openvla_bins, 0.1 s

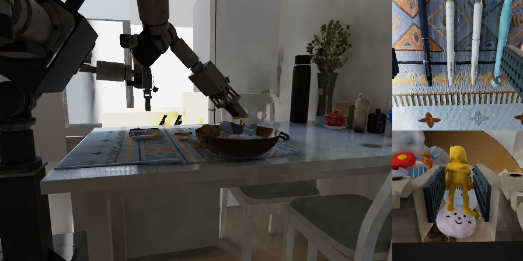R 128 -53 773, 67 66 35, 52 -6 -85, 23. L -225 -94 1184, 0 99 17, 23 16 -96, 75. Camera 214, 0 -99 -17

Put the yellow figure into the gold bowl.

128 133 112 127 132 129 44 128 128 128 128 128 128 252
